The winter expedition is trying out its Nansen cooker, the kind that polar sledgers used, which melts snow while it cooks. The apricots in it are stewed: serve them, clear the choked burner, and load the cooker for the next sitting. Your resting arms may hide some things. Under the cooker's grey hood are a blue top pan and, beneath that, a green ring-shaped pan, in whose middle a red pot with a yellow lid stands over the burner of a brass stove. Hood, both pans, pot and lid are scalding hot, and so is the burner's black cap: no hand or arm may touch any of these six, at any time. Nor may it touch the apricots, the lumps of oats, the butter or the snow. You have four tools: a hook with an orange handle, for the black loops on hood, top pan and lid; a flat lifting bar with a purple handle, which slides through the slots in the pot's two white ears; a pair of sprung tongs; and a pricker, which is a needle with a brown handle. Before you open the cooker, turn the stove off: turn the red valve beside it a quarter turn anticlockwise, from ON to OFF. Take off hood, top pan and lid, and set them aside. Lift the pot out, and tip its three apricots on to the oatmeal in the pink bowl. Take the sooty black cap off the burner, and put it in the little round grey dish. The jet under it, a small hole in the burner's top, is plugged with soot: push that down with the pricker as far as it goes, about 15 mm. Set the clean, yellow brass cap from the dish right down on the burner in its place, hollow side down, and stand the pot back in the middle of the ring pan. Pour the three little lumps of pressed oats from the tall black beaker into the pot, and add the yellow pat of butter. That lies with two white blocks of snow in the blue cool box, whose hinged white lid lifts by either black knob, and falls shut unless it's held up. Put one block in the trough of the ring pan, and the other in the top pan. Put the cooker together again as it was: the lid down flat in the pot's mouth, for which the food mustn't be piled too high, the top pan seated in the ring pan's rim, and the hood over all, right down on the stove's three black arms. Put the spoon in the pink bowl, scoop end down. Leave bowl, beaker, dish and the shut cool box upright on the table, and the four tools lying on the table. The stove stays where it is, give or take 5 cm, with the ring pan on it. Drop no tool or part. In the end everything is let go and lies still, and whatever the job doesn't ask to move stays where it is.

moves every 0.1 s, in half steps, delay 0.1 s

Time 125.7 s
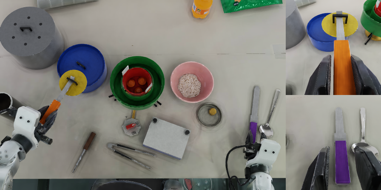C573 R584722289519537591598500480031e562689205 L439695300537548579591500458020e417687224

L439546492501486506490
L441548490500488504490
L438552489498488504490
L440550488498488504490
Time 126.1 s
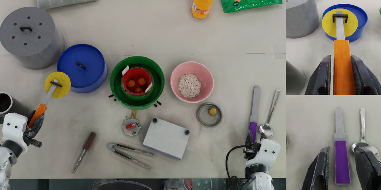C573 R584722289519537591598500480031e562689205 L428702299529547583594501467020e420689218

L455558491502490504490
L463570492506492501490
L469574493506494501490
L483570496508500501490
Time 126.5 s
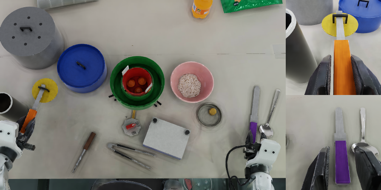C573 R584722289519537591598500480031e562689205 L419712298522545587597500475020e424693215

L498562496510502501490
L504554496508504501490
L508544495506504503490
L508528495504504504490
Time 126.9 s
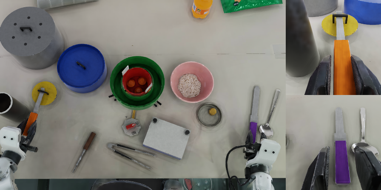C573 R584722289519537591598500480031e562689205 L417722298521539590597501477020e428698216

L508524495
L508522497
L510522499
L510518497
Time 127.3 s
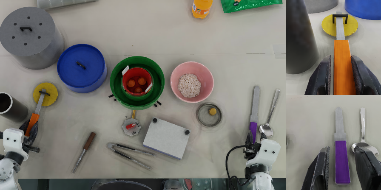C573 R584722289519537591598500480031e562689205 L417726299521537591597502477020e430700218

L510516499
L510516501500506500490
L510518503
L510516499
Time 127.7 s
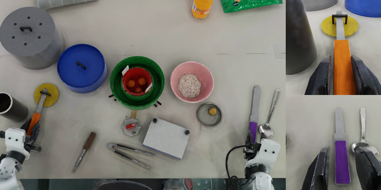C573 R584722289519537591598500480031e562689205 L417728300521536591597502477020e430701219

L510512495
L510506495
L510504495498504502521
L510504497498504502521
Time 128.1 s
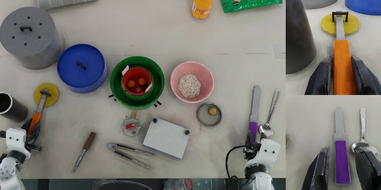C573 R584722289519537591598500480031e562689205 L417730300521536591597502476022e430702220

L510504495498504502516
L510504495
L506502497
hold
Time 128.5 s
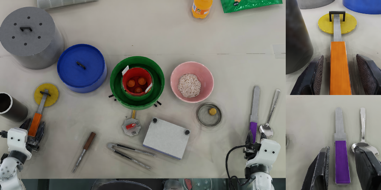C573 R584722289519537591598500480031e562689205 L418730300523537590597502475039e430702220

hold
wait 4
R505512513 L499480494
R509522523 L499464488
R508524521 L497462490
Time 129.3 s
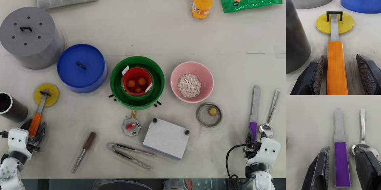C573 R584723291519537591598500480031e562690207 L419729298523538590596503474039e430701219

R505526512 L496460496
R503522510 L494466497
R501518510 L493468495
R499516508 L496472496
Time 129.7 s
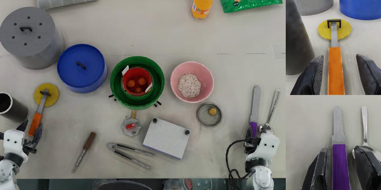C573 R585726293519537591598500479031e561692211 L418723297524538589596503473039e429699215

R499514508 L496476496
R499516508 L496484498
R499518508 L494490501
R499520506 L494494501
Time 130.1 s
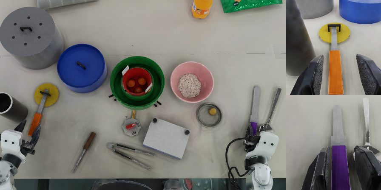C573 R586728295519537591598500479031e561693213 L418721296524538590596503473039e428698214

R496518504 L494496501
R496512502 L496496500
R494508501 L494496501
R494508501498500500470 L496498500
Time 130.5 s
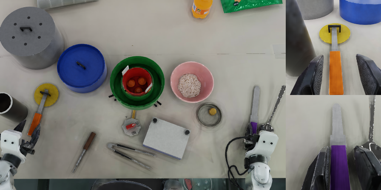C573 R586729296519536591598500479031e561694214 L418720296524537590596503474039e428697214

R494508501498500500470
R494508501498498500481
R494508499498498500481
R496508498498500502481
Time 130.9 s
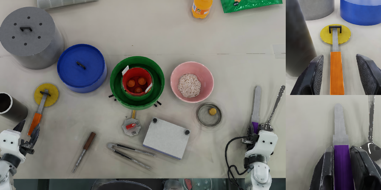C573 R586729296520536591598499479020e561694214 L418720296523537590596503474039e428697214

R496508498
R496508498
R496508498
R498508496
R498508496
R498508496
R498508496
R498508496
R494478497496496500490
R487448495496494500490
R466434498500480502490
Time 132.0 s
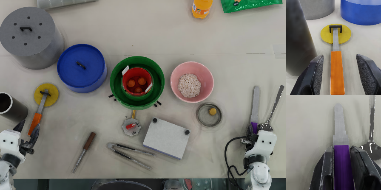C573 R585729295518539590598499481020e561693213 L418720296523537590597503474039e428697214

R449424508508470501490
R435432509510460499490
R430438507510458499490
R432440505510456499490
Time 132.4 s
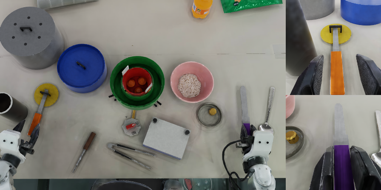C573 R576721294500541591600500500020e564687209 L418720296523537590597503474039e428697214

R432442505508456499490
R432442503508456499490
R430444502508458499490
R430444502508458499490
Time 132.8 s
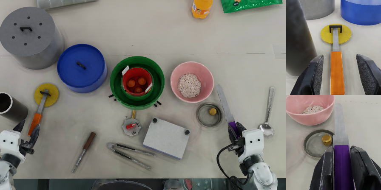C573 R563715293475540588596500527020e567683209 L418720296523537590597502474039e428697214

R430444502508458499490
R432444501508456501490
R430444500508456501490
R432446499506456501490
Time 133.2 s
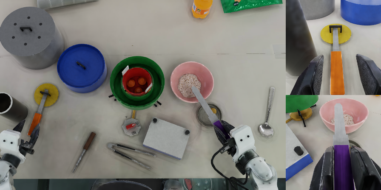C573 R551708293453539579586500551020e569679211 L418720296523537590597502474039e428697214

R433452497504460502490
R454466499504472502490
R460472500504478502490
R464472502506480499490
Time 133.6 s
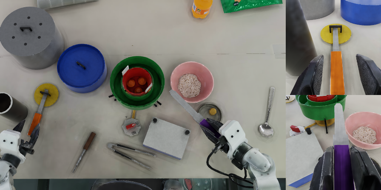C573 R540702292437538567573501568020e571677215 L418720296523537590597502474039e428697214

R464472502506480499490
R472476501504484500490
R479482506504490502490
R483488512504494502490
